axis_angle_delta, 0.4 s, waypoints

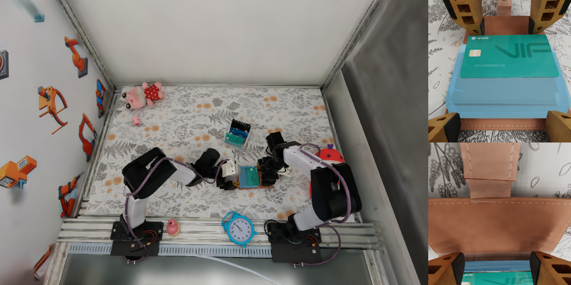R 231 -198 22, -4 29 -95, -100 -6 2, 53. L 230 -93 14, 6 -86 -52, -100 -7 0, 66. Camera -118 -12 946, 48 2 -87, 2 -100 -1

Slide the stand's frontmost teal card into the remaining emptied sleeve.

right position: 0.2 0.5 0.1; rotation: -0.09 -0.98 0.18 0.4; gripper: 5.2
left position: 0.0 0.0 -0.1; rotation: 0.74 0.67 -0.01 0.2; gripper: 6.6
